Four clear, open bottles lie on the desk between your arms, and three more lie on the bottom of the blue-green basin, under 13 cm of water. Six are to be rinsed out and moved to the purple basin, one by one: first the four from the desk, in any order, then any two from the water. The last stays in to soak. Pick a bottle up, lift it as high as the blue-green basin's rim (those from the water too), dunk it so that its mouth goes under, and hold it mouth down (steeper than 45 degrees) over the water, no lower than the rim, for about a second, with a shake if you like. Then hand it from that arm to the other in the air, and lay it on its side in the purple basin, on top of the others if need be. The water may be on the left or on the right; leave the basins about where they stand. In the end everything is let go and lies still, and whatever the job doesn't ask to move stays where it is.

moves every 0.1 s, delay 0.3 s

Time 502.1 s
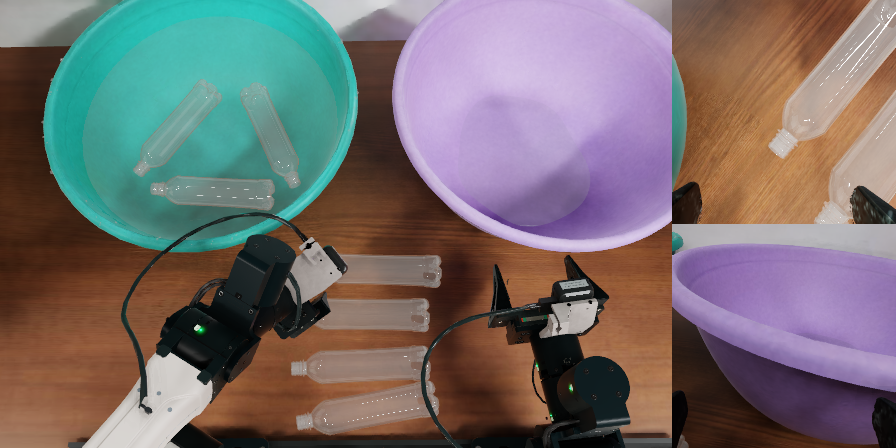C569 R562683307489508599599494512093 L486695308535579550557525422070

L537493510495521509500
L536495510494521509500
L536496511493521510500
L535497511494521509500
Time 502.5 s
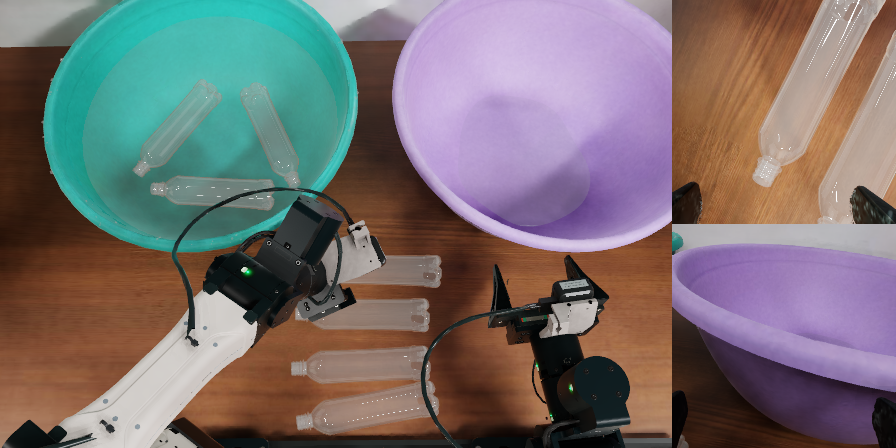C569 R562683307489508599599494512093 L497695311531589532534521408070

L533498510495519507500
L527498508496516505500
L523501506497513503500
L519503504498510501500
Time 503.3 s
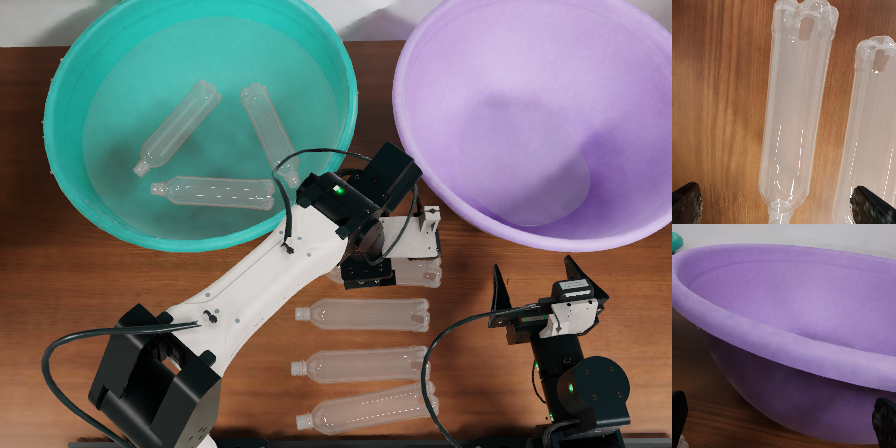C569 R562683307489508599599494512093 L510696316519597513504512401070

L514505502498506500500
L512503501498505499500
L510501500498504499500
L509499499499503498500
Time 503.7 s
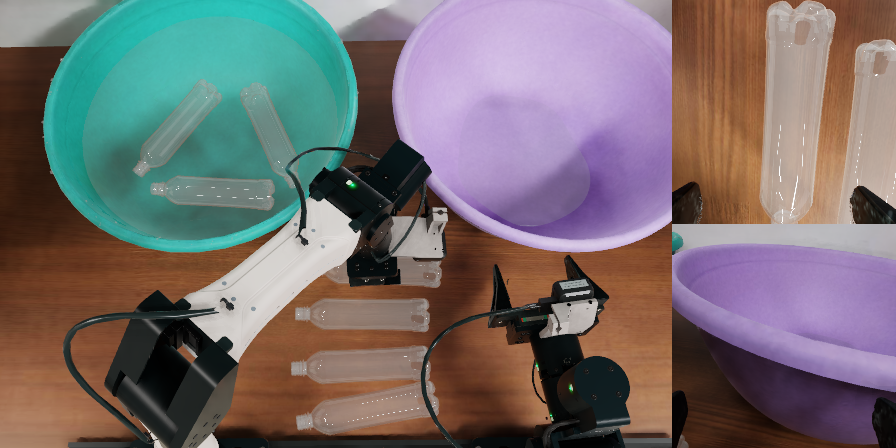C569 R562683307489508599599494512093 L512698316518598511500511401070

L509499500499503498500
L509499500499502498500
L509499500499502498500
L506500499
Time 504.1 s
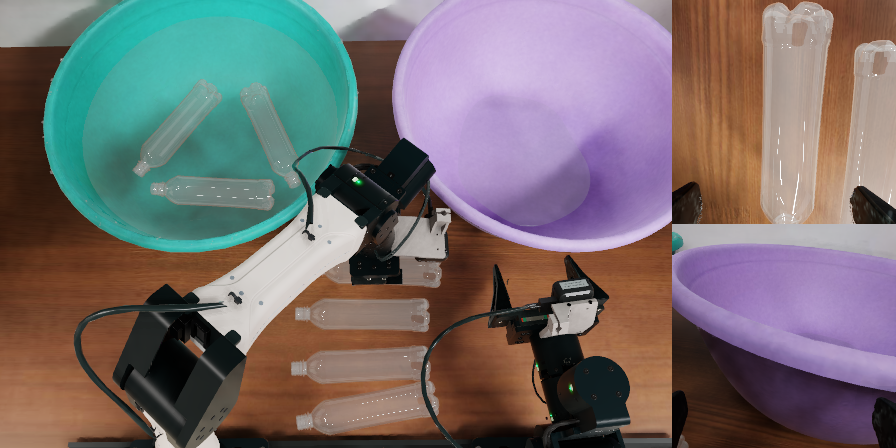C569 R562683307489508599599494512093 L513699317517598509498510400070

L504500499
L502500500
hold
hold
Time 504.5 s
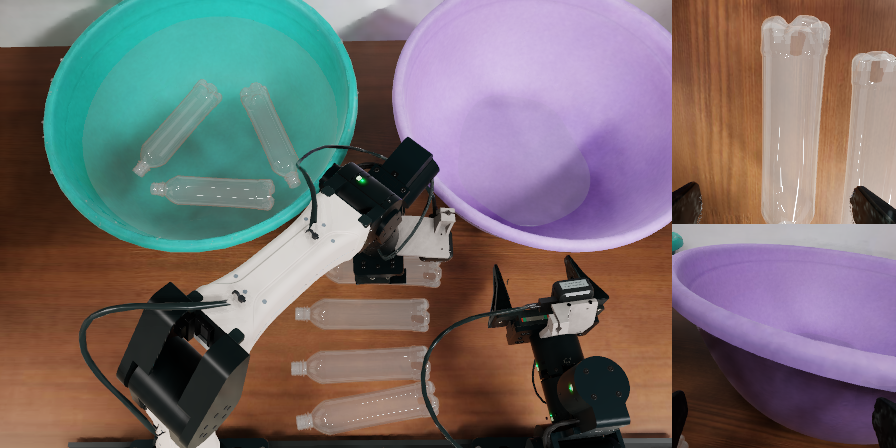C569 R562683307489508599599494512093 L514699317519598508497509400070

hold
L502512500501500498500
L504524501501500496500
L503537498
L500542494497500499500
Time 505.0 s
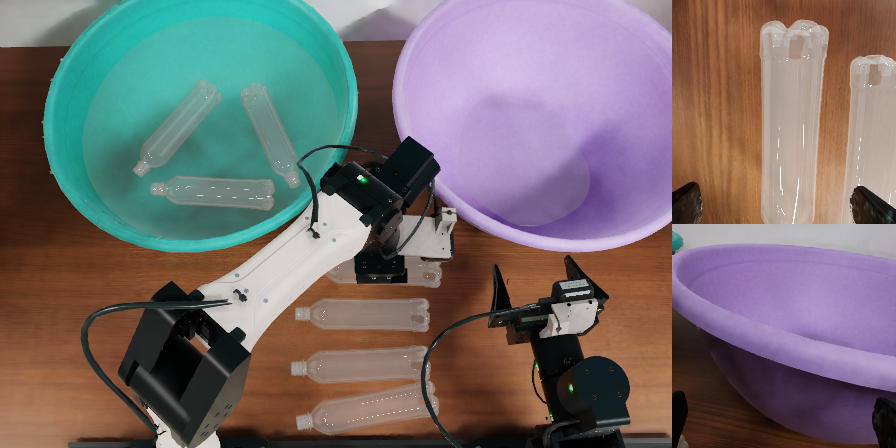C569 R562683307489508599599494512093 L516699317521597510497510401070

L498532494
L497529493497500501500
L499526495
L498529495
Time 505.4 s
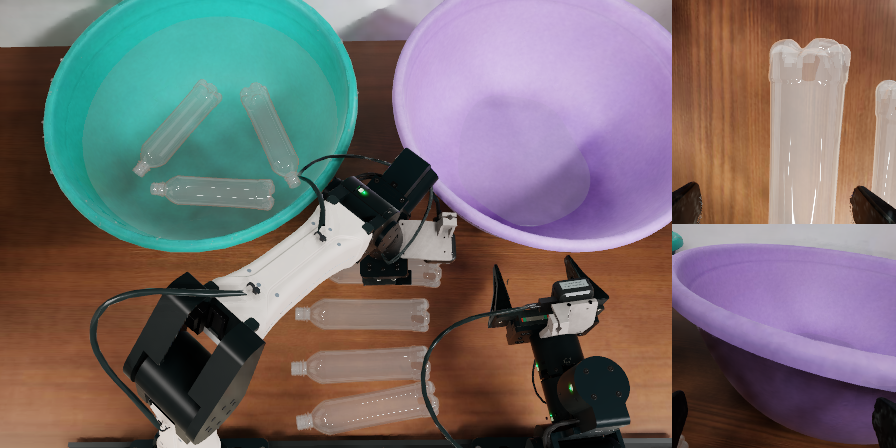C569 R562683307489508599599494512093 L518709318525596510497512401070

L496524493497500502500
L496520494498499502500
L497517495
L497518495
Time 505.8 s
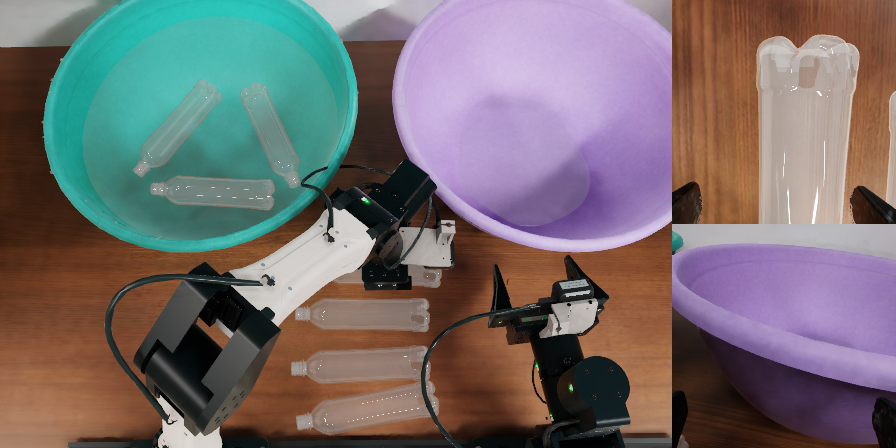C569 R562683307489508599599494512093 L519715319525596510496511401070

L495519494498499502500
L495518495498499502500
L495517495498499502500
L496517495
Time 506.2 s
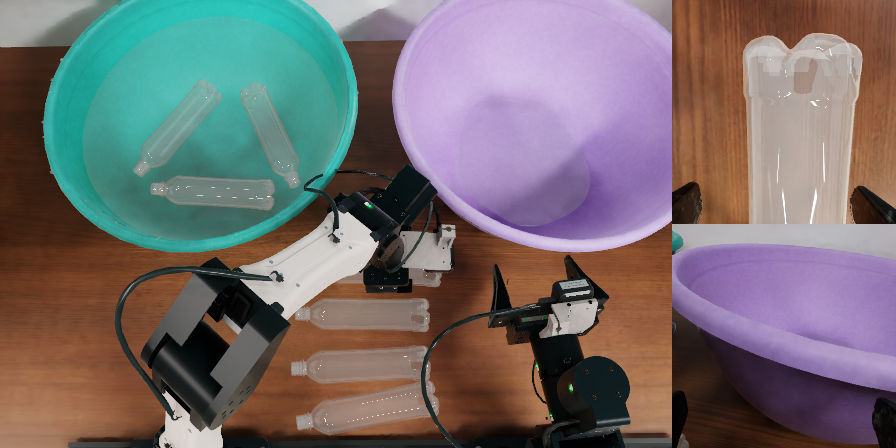C569 R562683307489508599599494512093 L520717319526596511496512401070

L495515495
L494512494
L494510494
L494509495
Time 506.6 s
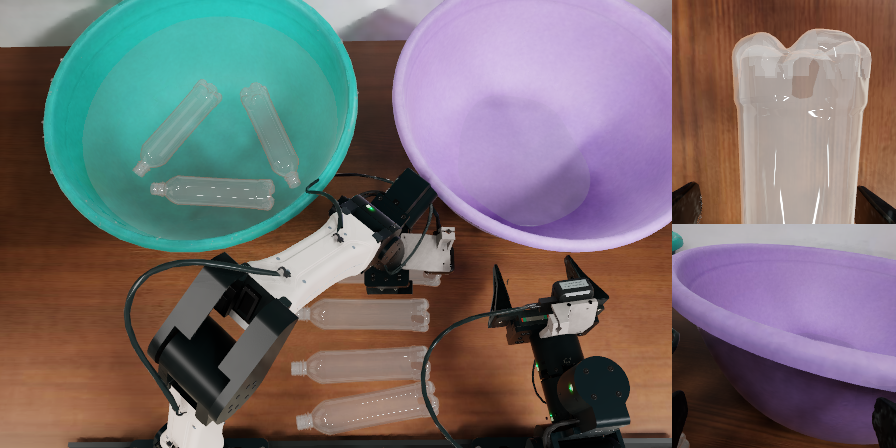C569 R562683307489508599599494512093 L521720319526596510496512401070

L494508495
L494508495
L495506496
L497504498
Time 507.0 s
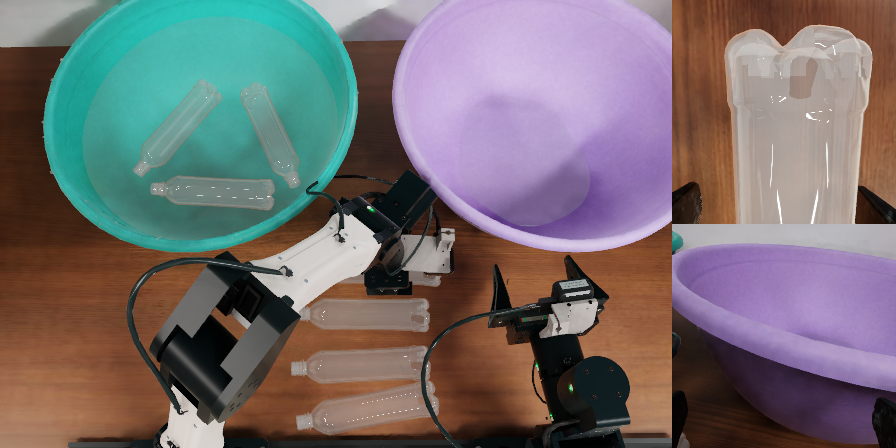C569 R562683307489508599599494512093 L520721319525596510496512401070

L499502500
hold
hold
hold
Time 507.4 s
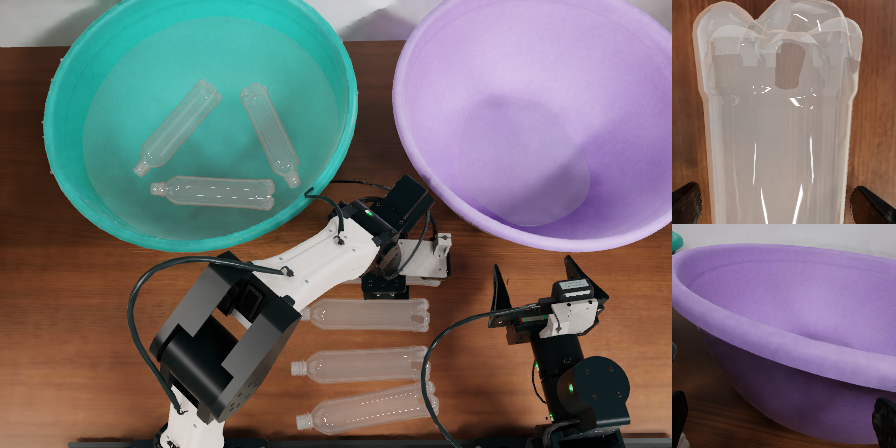C569 R562683307489508599599494512093 L519723317524597509496510401070

L500500501500500500460
L500500501500500500460
L500499501500500500460
L500499501500500500460
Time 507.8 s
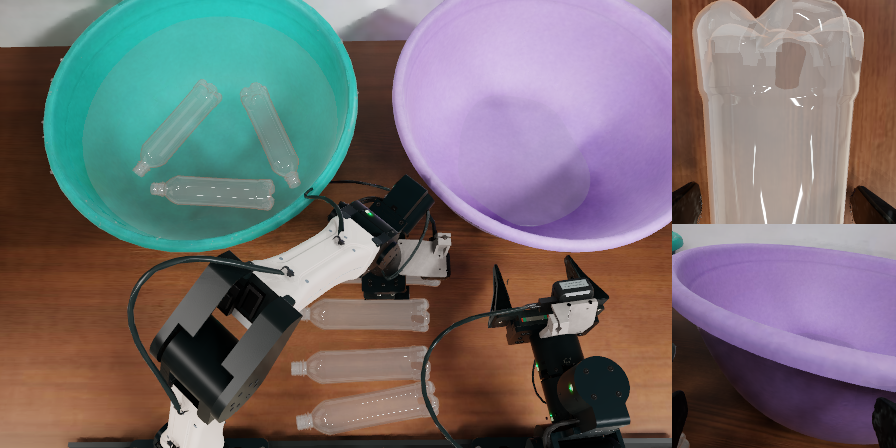C569 R562683307489508599599494512093 L519723317524597509497510401064

L500499501500500500460
L500499501500500500460
L496476500
L492452498500499499490
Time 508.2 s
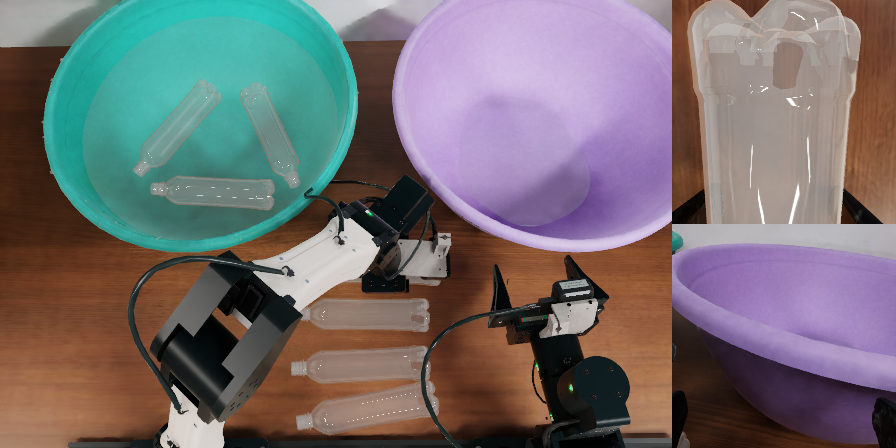C569 R562683307489508599599494512093 L519723317524597509497510401050

L492431502501494493490
L496415511504490485490
L496410516503484480490
L493413513500482478490
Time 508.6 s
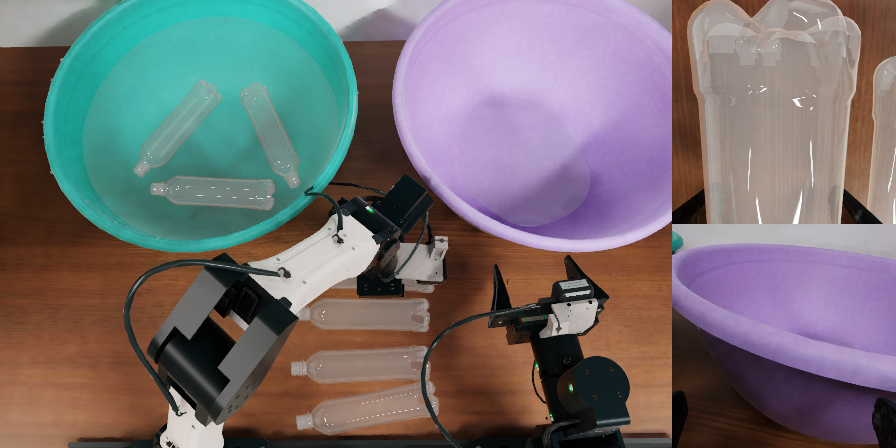C569 R562683307489508599599494512093 L516720314519598503496504400050

L494417510499481477490
L495417509498481477490
L499438506499487482490
L503459503500492488490
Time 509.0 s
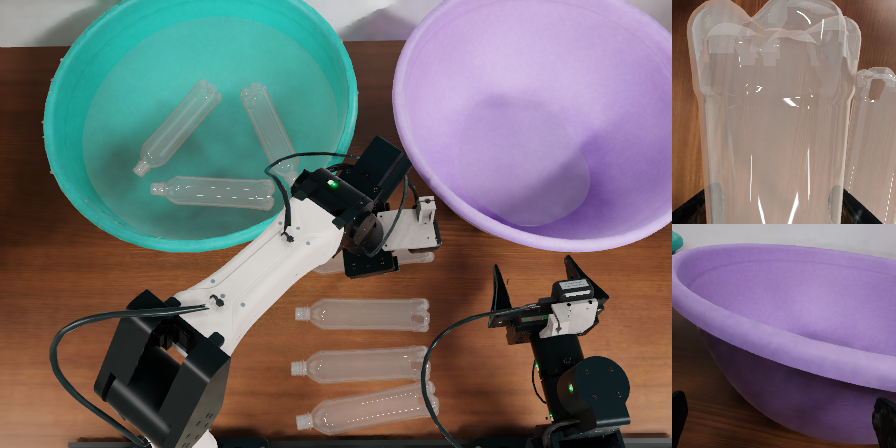C569 R562683307489508599599494512093 L512694318534594509515503401050

L503477499500497493490
L501482499501498495490
L501482500502499495490
L501483500502500495490
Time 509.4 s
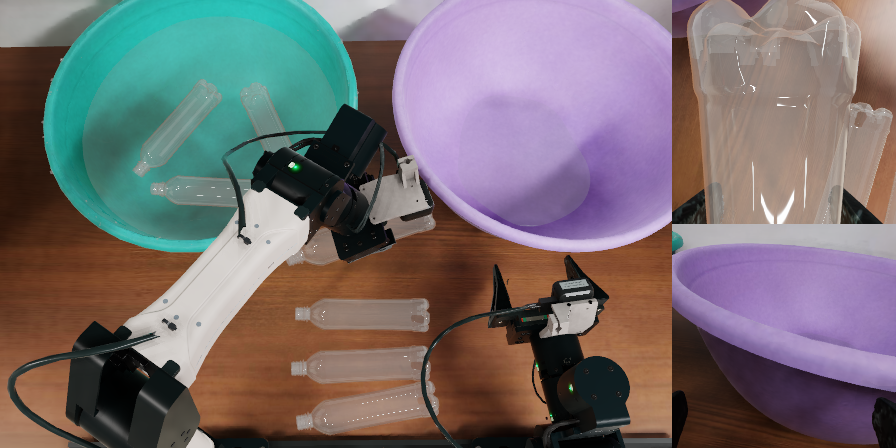C569 R562683307489508599599494512093 L511683319543590511526499403050

L500483501503500496490
L500486501503500497490
L499493500
L499499500
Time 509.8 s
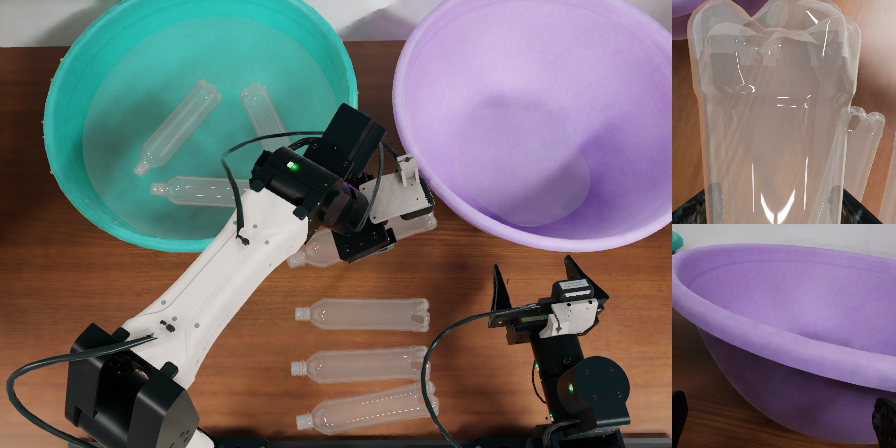C569 R562683307489508599599494512093 L512680319545588511527498404050

hold
L499502500
L500502500
L500502500
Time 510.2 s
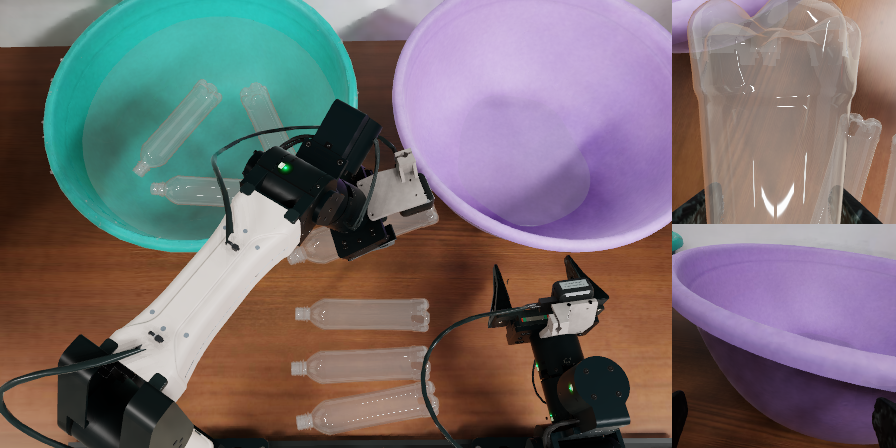C569 R562683307489508599599494512093 L512678319547587513527500404050

L500502500
L500502500
L499502500
L500502500
hold
L500502500
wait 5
R494492498499497501500 L497488504499495498490
R487484496499495502500 L495474507500491496490
R481476496499493503500 L493462515501488493490
R479470498500492504500 L491456520502488491490
R481473501499492505500 L488457522502489491490
R481474503499492506500 L487460523502490490490
R478473506499490507500 L487466525502492489490
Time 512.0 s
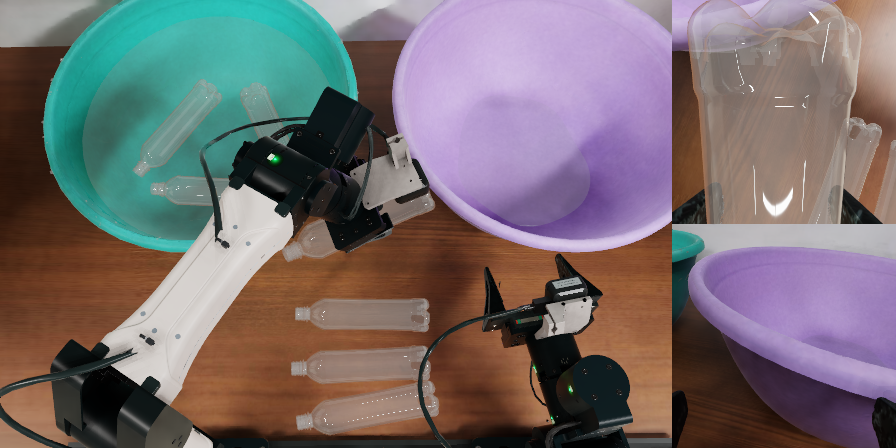C569 R557680306482509598598495519093 L510672322548586516534499406050

R474473507499489507500 L486471527502493489490
R472476509499487508500 L485478529501494488490
R471478510499486508500 L485484531501495487490
R471480512498486508500 L485489534502496485490
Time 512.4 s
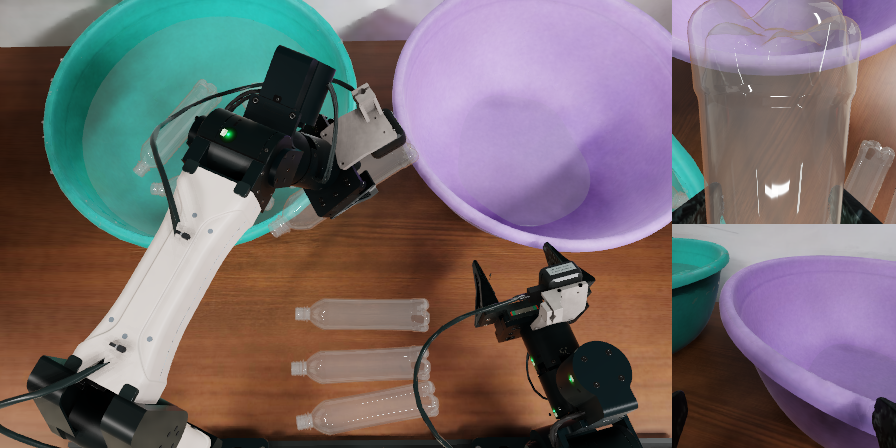C569 R551673309473512595596500527093 L503658332554579528546499411050

R470481513498486508500 L485492535503496484490
R469481513498486508500 L485497533503496482490
R469482513498485508500 L485504531502495481490
R470482514498485508500 L485515528500495481490
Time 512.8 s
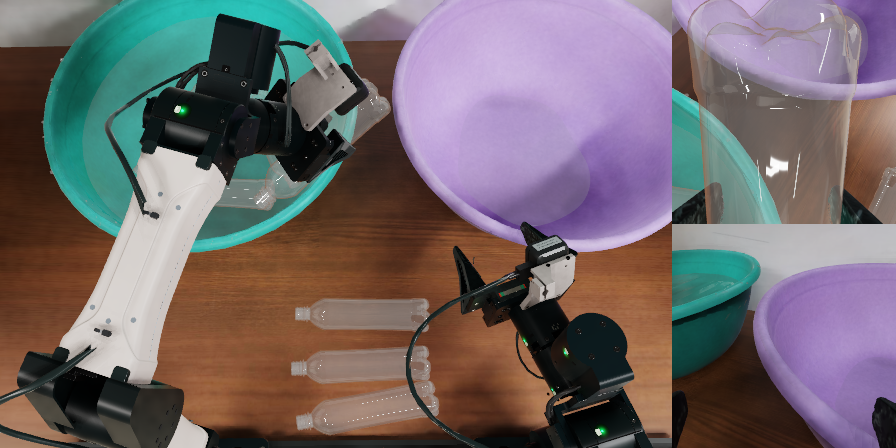C569 R544669313463512592593505537093 L497653342560571535552498415050

R470483514498485508500 L484518527499495480490
R470484514498486508500 L484521525498496479490
R471484515498486508500 L485525524497496479490
R470484515498486508500 L486532522495498480490
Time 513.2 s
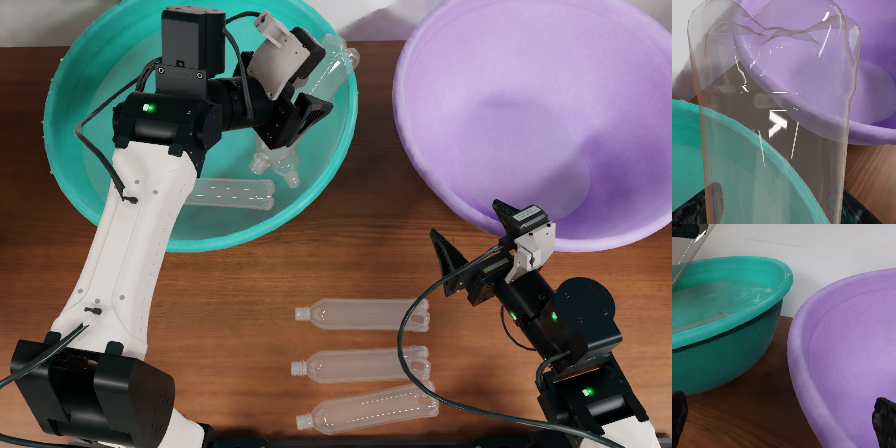C569 R535666319449513585586513549093 L489652357570552550559498419050

R470484515498486508500 L487538520494499481490
R470484514499486509500 L490544515494500484490
R470483515499486509500 L493549510493501486490
R471486515498486509500 L497552504492501490490
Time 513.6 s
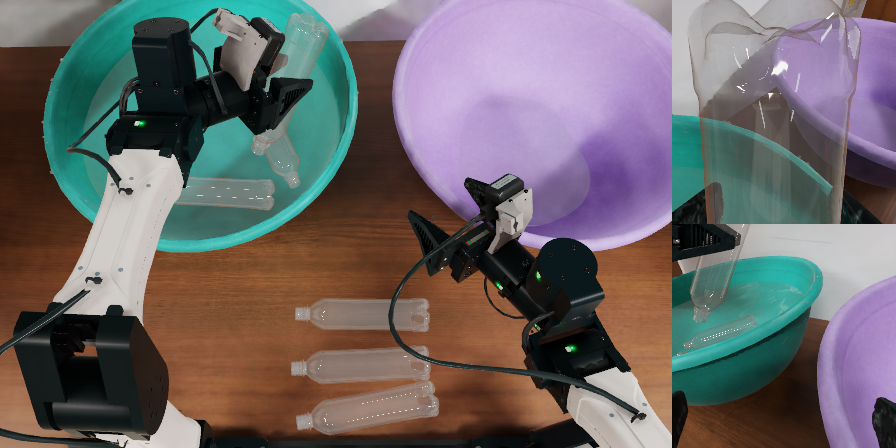C569 R529666325440513579580519557093 L483656367575535557562493422050

R471486515498486509500 L499554500491501494490
R470486514498486509500 L500540497492501496490
R470487514498485509500 L500525497494501498490
R471487515498485509500 L500513498496501498490
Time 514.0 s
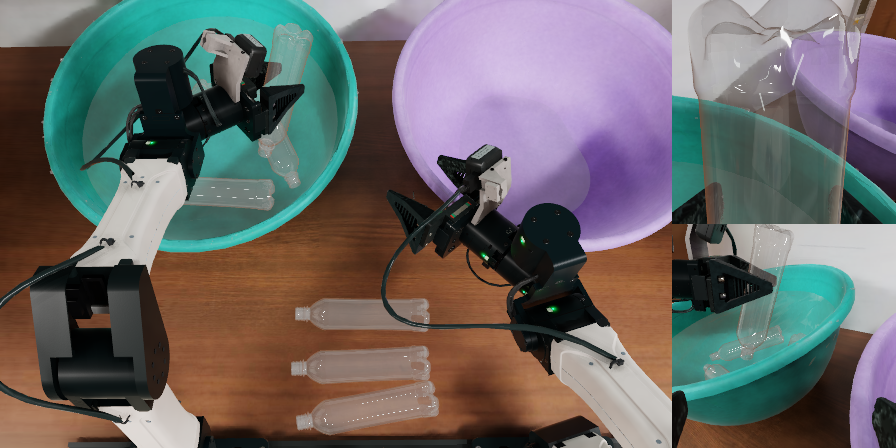C569 R520663332430509571570527566093 L481670371578525558562485423050

R471488515497485508500 L500509499497501499490
R471489514497485508500 L498497498498502497490
R471488514498485508500 L496484498498503495490
R471489514498485508500 L495472498498504494490
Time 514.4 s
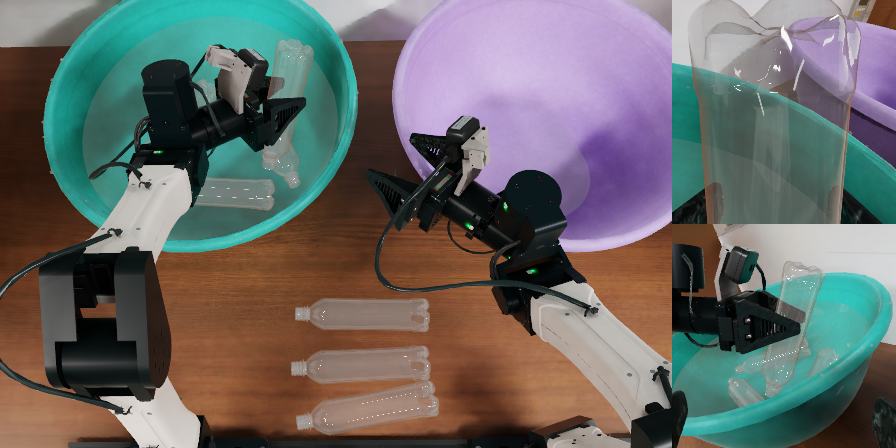C569 R513661338422505563561532572093 L481674371578526557561482423050

R471490513497485507500 L496459499500505494490
R471490513497485507500 L497450499503505494490
R471490513497485507500 L498446497504506494490
R471491513497486506500 L497444496504505494490
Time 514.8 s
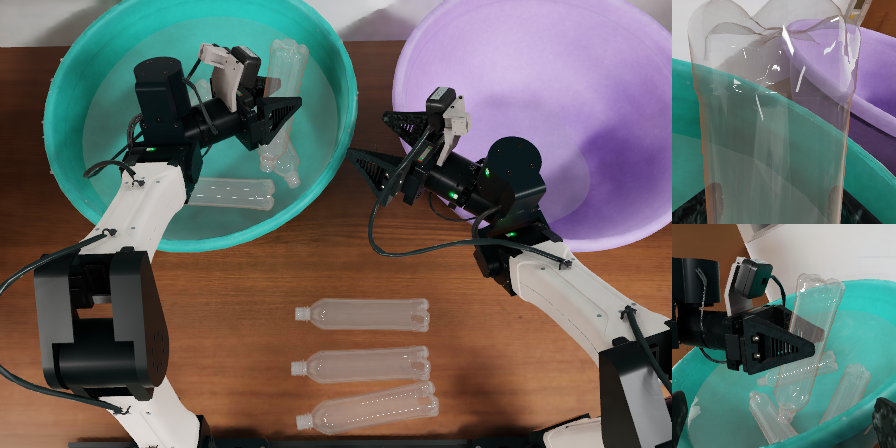C569 R506659345415500553549538579093 L479672370580526554559476423050

R471492512496486505500 L497441495505505493490
R470492511497487504500 L497440494505505493490
R470492511498488504500 L497441492504506493490
R469495509498491503500 L497442492504506494490
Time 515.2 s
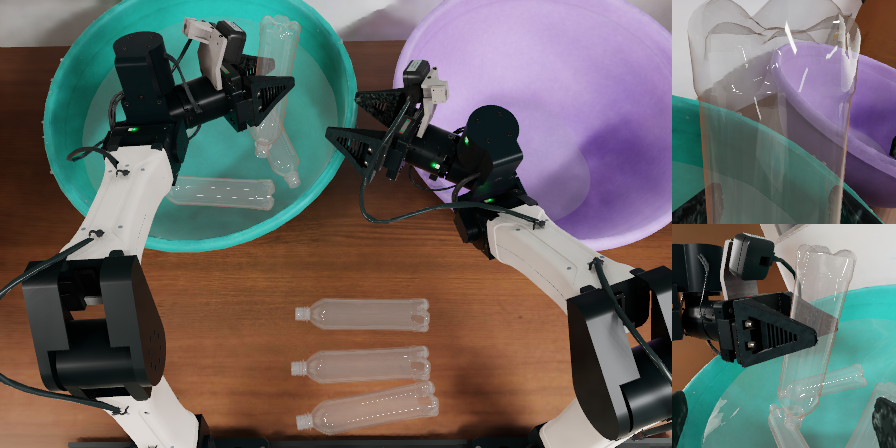C569 R498657351409496542537542583093 L478661371584521551555473421050

R468497508498494502500 L497442491504506494490
R465497507498496501500 L499455492503504496490
R464497509 L500470492502503497490
R475499509 L501481493502502499490
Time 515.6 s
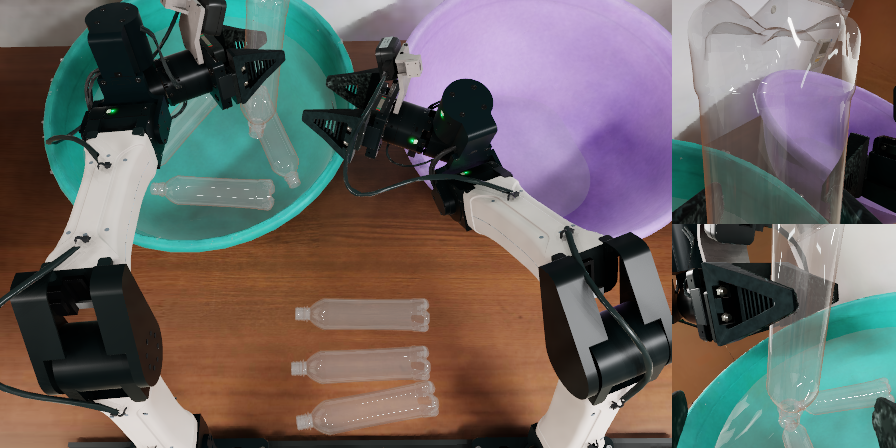C569 R489655356406493533527544586093 L476647371587514547550470418050

R478500510 L501483494503501499490
R479500512 L500483495504500500490
R477499511 L500483495504500500490
R482501508 L500485496504500500490
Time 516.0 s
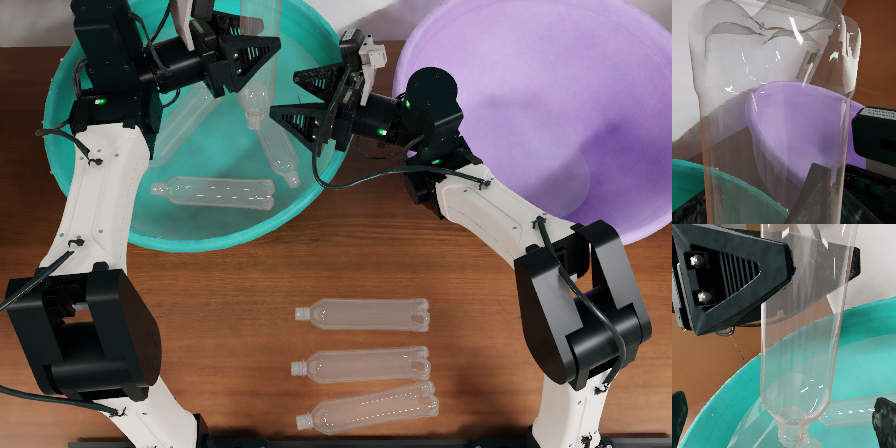C569 R479653357405493529523545586093 L476642371588512545546468417050

R486501508 L500487497503500500490
R487501508 L500492498
R486501508 L500497500
R486502507
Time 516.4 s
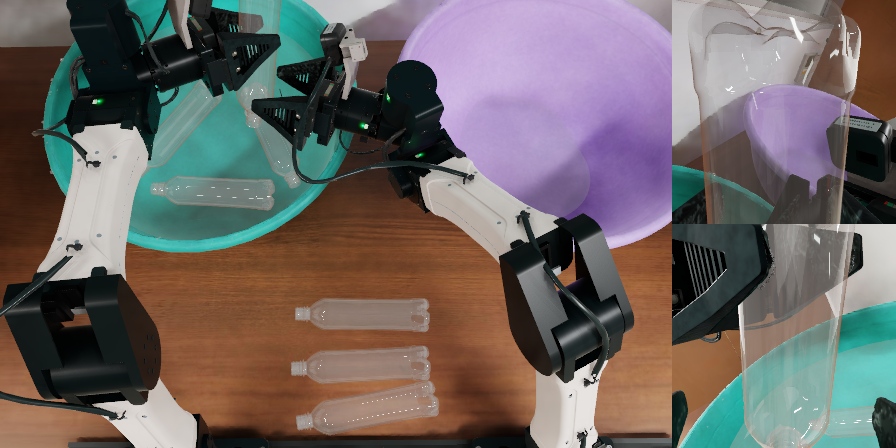C569 R474653359405493529523545586093 L476639370589511545546470417050

R486502507
R487502507
R487502506
R490502505
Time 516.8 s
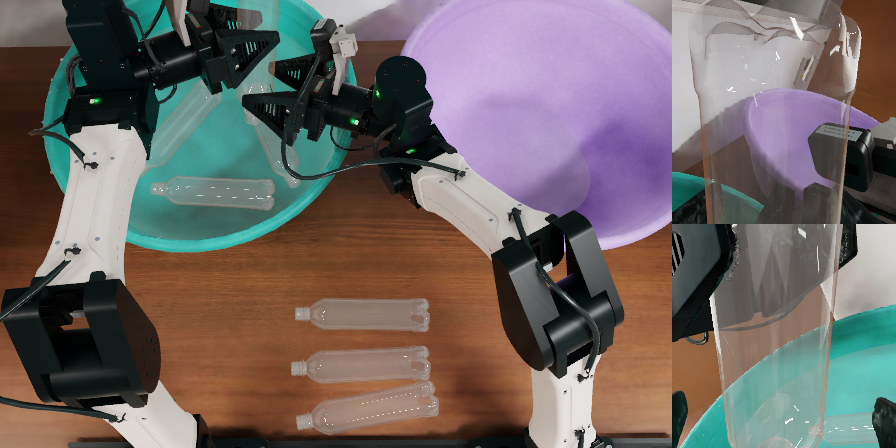C569 R471653360405493529523546586093 L476638369589510545546471416050

R492503504
R494503504
R495503504
R495503504
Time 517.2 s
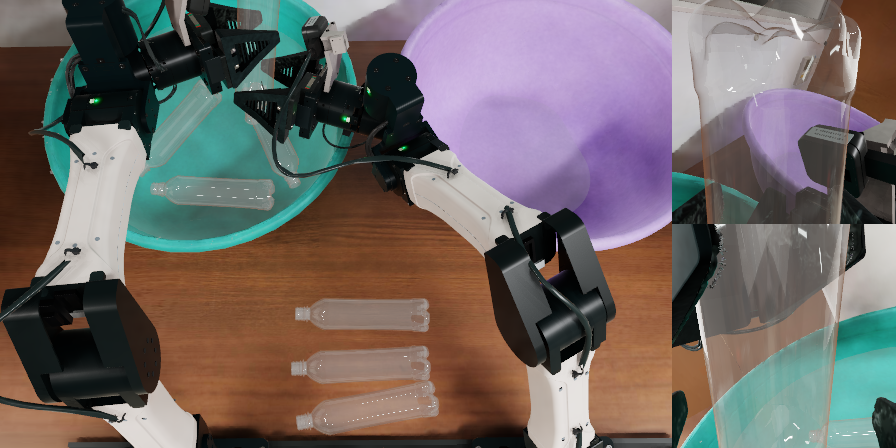C569 R469652361405493530523546586093 L476637369589510545546471416050

R495503503
R496503502
R497502501
hold
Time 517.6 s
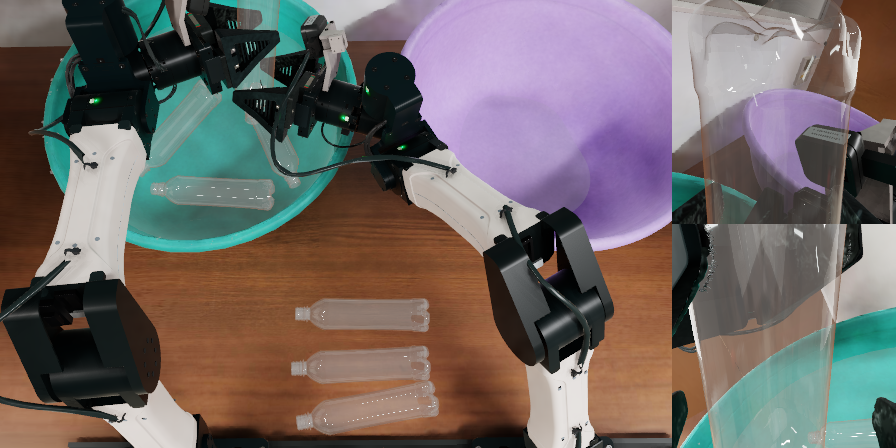C569 R468653361405493530524546586093 L476637369589510545546471416050

hold
hold
hold
hold
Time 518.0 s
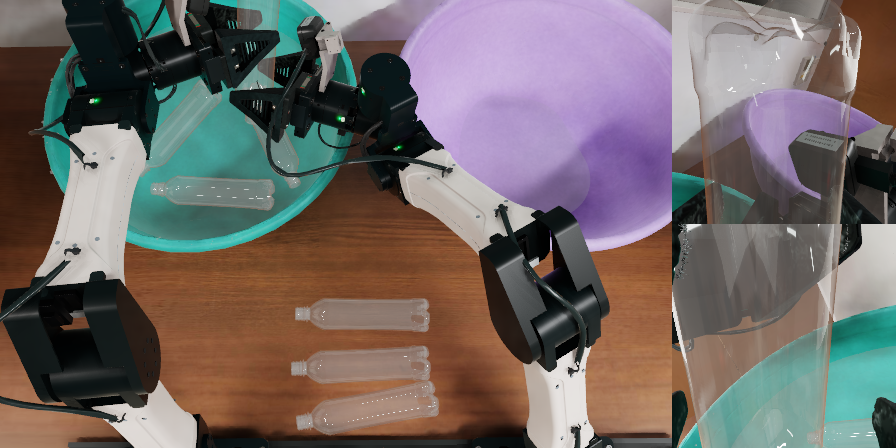C569 R467653362405493530524546585093 L476637369589510545546471416050

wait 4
R500500500501500500460
R500500500501500500460
R500500500500500500460
R501501501500500500460
R503502503500501500460 L502501498
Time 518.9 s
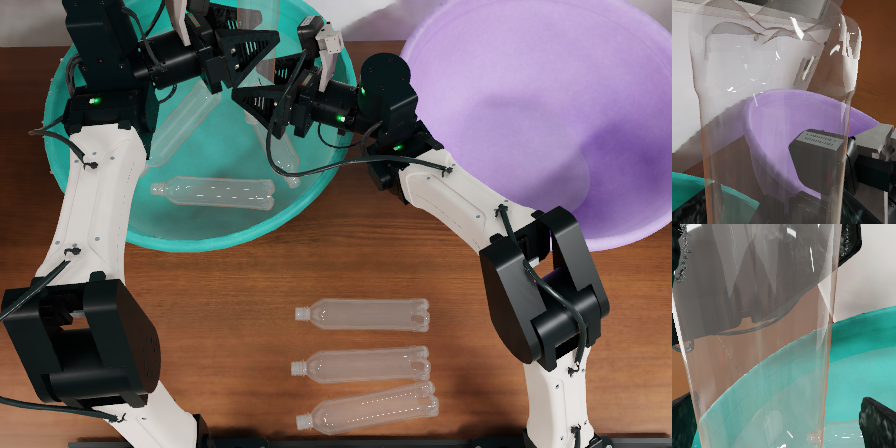C569 R467653362405493530524546586069 L476637369588510546547471416050

R503502502500501500460 L502501498
R502502502500501500460 L502501498
R501502501500500500460 L502501498
R501502501 L502501498
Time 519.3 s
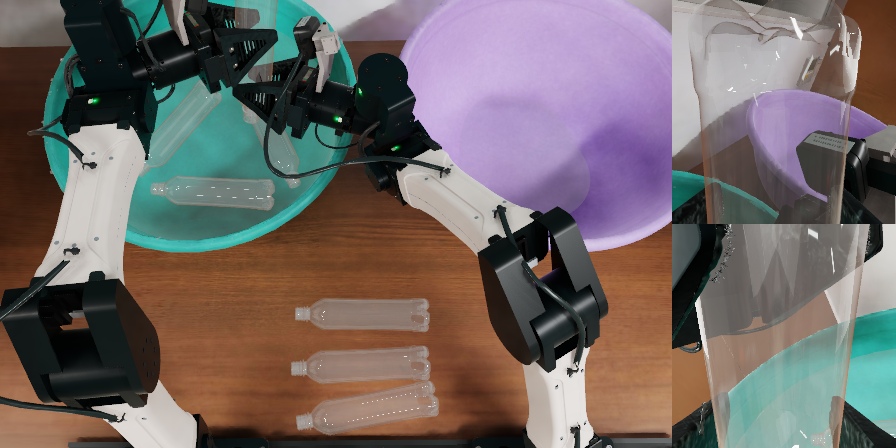C569 R466653361405492529523546586049 L476638370588511547548471417050

R501502501 L502501498
R501502501 L502501498
R501502501 L502501498
R501502501 L502501498
R501502501 L501501499
R501502500
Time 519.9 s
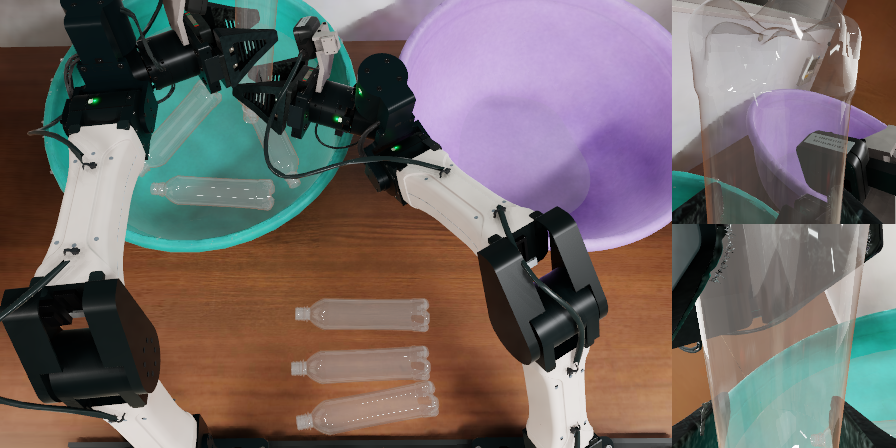C569 R466653361405492529523545586049 L476638370588511547548472417050

R501502500
R501502500
R501502500
R501502500
R501502500
R501502500
R501502500
R500502500
R501502500
R501502500
R500502500
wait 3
L501500499500501500522
L500500499500501500522
L500500499500501500518
R499497499 L498501504501497501500
R499497498 L498501505501497501500
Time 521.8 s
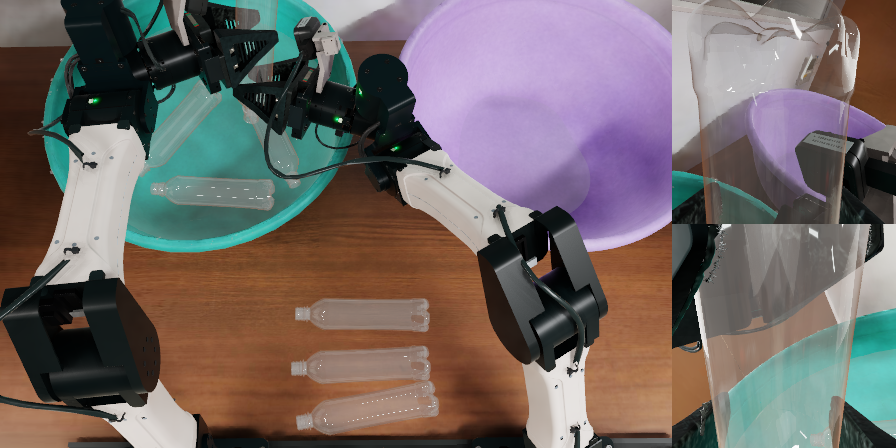C569 R467653361405492529523545586049 L476638369589510545546471416059

R499497498 L498501505501497501500
R499497499 L497501505501497501500
R512498503501501497490 L487500499501497502500
R526498508503501494490 L477500493501497502500
R539496509506502488490 L474502483502498504500
R548487509510503485490 L477501473504499506500
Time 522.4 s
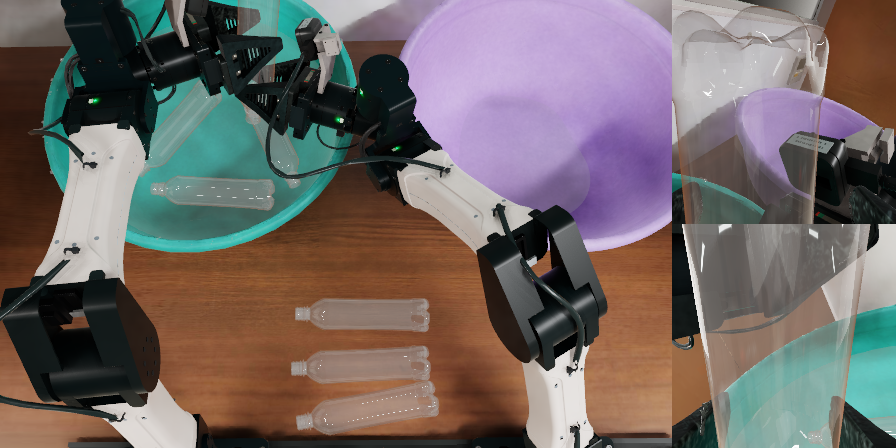C569 R467654361405493529523546586049 L476638368590510543544469415070

R547470500518500484490 L493502466506502510500
R541456493524497485490 L505502465509504513500
R539452493526495485490 L512505468512506515500
R539452496527494485490 L516510472512506516500
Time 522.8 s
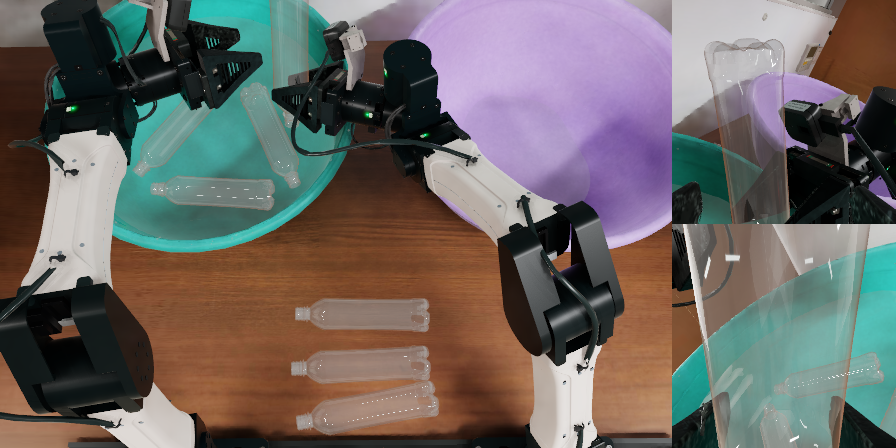C569 R480666367407513533535549580049 L469643364588516545547464420070

R540454498527494485490 L519514475511506517500
R540457499527493485490 L521515476509506518500
R545465502526496483490 L519516476508507519500
R543469503525495483490 L518516476508507520500
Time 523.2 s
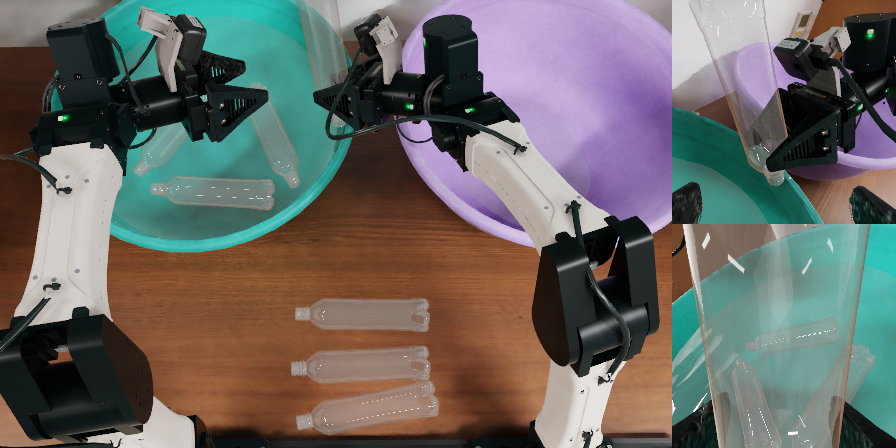C569 R493665367410529532541537583049 L473647354588525539546470416070

R538470503526495482490 L517515477509507521500
R538472505526495481490 L517513476509508521500
R539479505524496480490 L516514475507508521500
R543487507522497478490 L515516475506507521500
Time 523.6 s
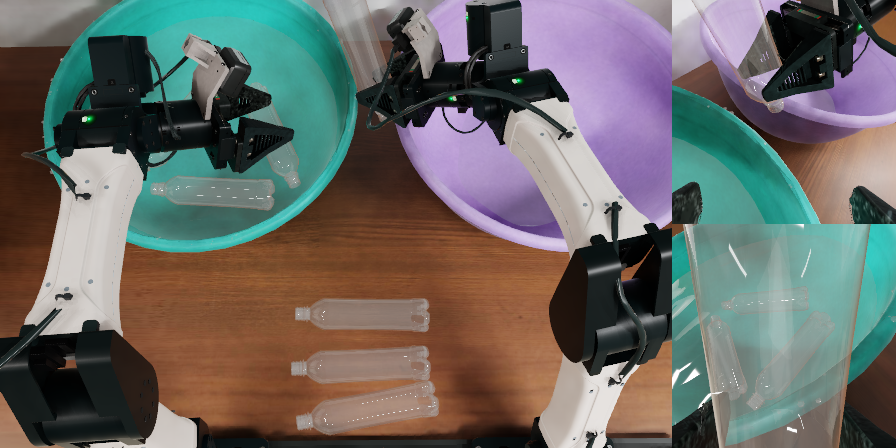C569 R509665367416543532544521587049 L480654346586540531543476413070

R543490508521497478490 L514517476505507522500
R540491508521496478490 L513518474504507522500
R539497508518495479490 L512519475503507522500
R539500507517495479490 L511520475503506522500
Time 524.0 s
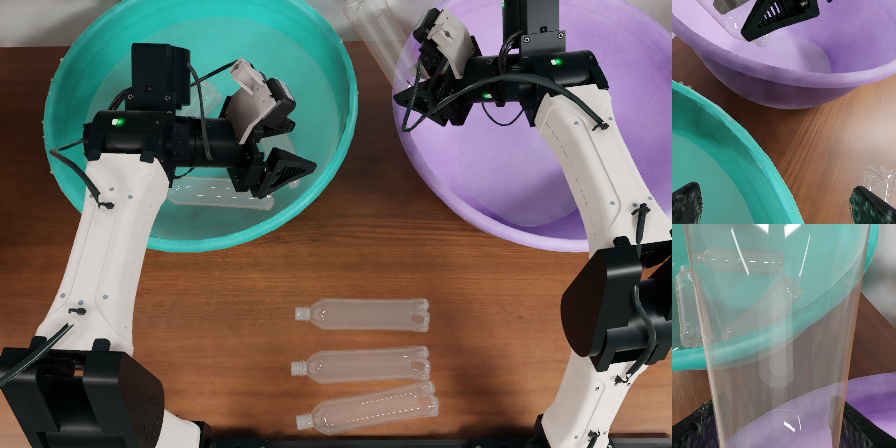C569 R524666368426557536543499590049 L488661337579557523537486408070

R539501508516495479490 L511520475503506522500
R539505507514495479490 L510520475502506522500
R539508507511495479490 L509520475502506522500
R539510507510495479490 L509521476502506522500
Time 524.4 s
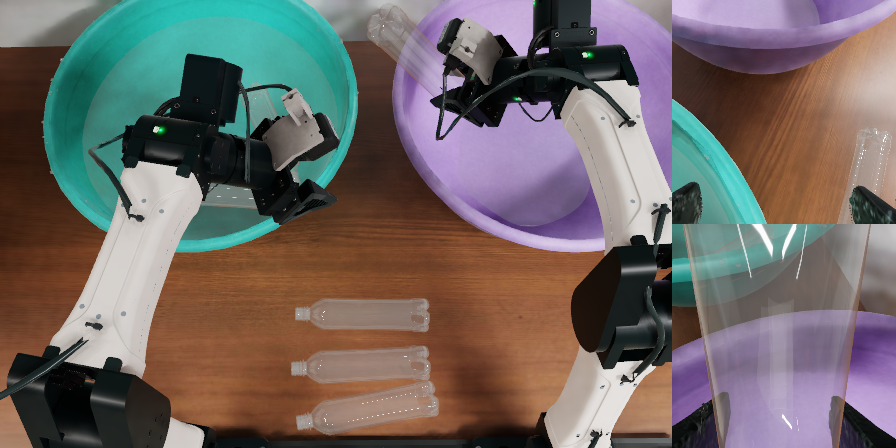C569 R535670369436565540539483590049 L493667330569571516531492405070

R540512509508495479490 L509521475502506522500
R540512510507495479490 L508520476501506521500
R541511512506495479490 L507521477500505521500
R541507514507494478490 L507523478499505521500
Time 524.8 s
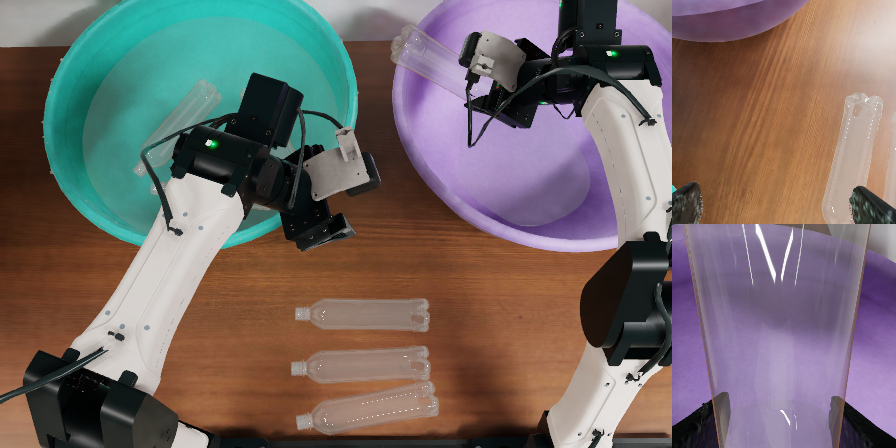C569 R548675371449574544532469589049 L500673322554584510523497403070

R541504516506493478490 L508525479498504522500
R541503516505493478490 L509525481498504522500
R542503517504493478490 L510522483500505521500
R542504517503492478490 L510518485502505520500
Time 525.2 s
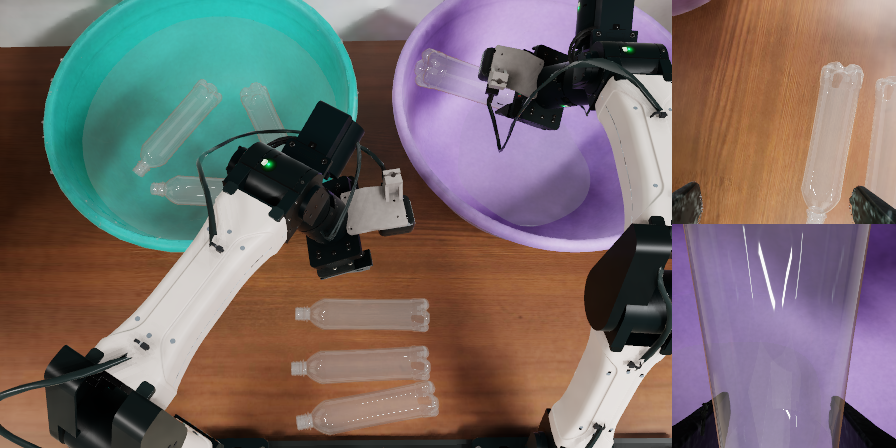C569 R562683374464583543520462590049 L505681311535594502511498401070

R529499513503494484490 L505510493503502514500
R525499512502494486490 L504509495504502512500
R523498511501494487490 L504509496504502512500
R523498513502494487490 L505511493503503512500
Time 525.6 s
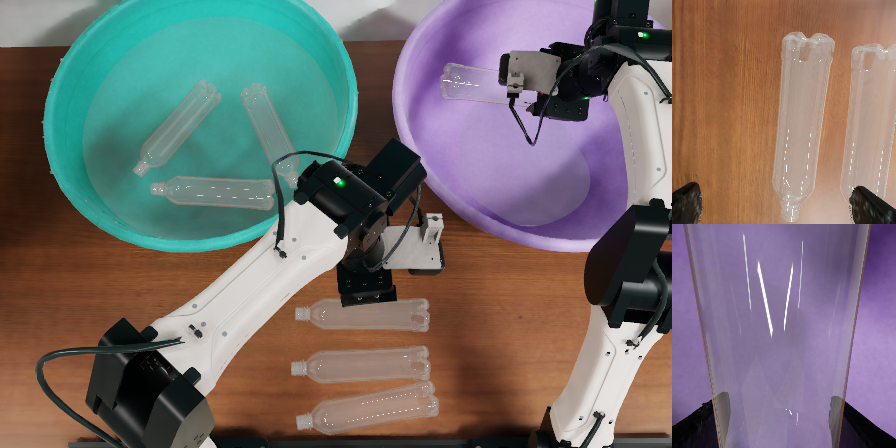C569 R573687378477588541509460591049 L509688304517598496504496400070

R519498510502496490490 L504508496502501509500
R514499508502496492490 L501507500503500507500
R509498507502497494490 L500506502503500505500
R507499507502497495490 L500507501503500505500
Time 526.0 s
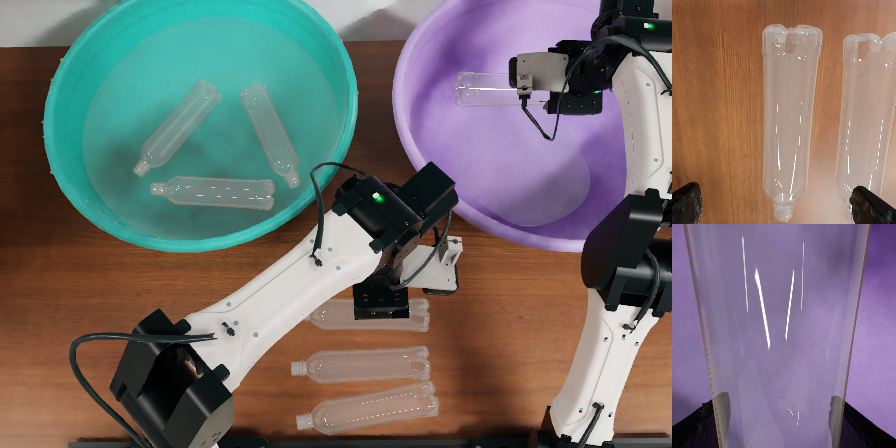C569 R581691381486591539499461592049 L512692300506600496499496400070

R507499507502498496490 L500508500502500505500
R507498507502498496490 L500509500502500505500
R507497508503498497490 L499510500502500504500
R506497508503498497490 L499510500502500504500
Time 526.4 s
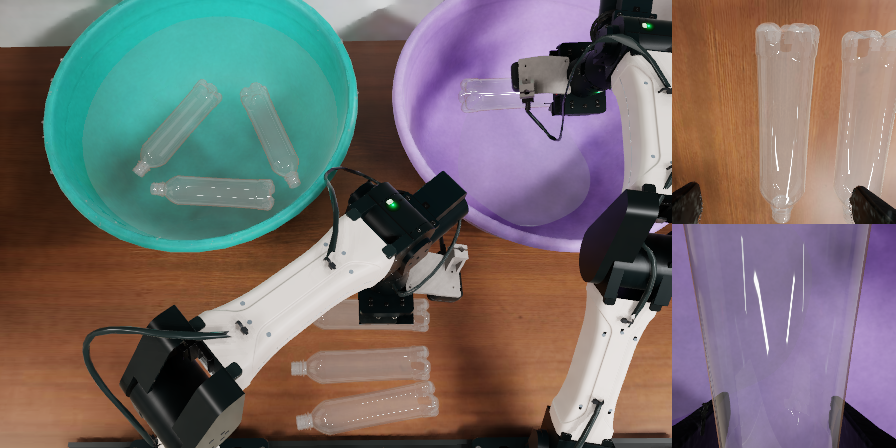C569 R583694382489592537495462592049 L512694299503600497499497400070

R505496507503498497490 L497511499501500505500
R504494507504499497490 L497509499501500505500
R504491507504499497490 L496508499501500504500
R503491505503499498490 L496506500501500504500
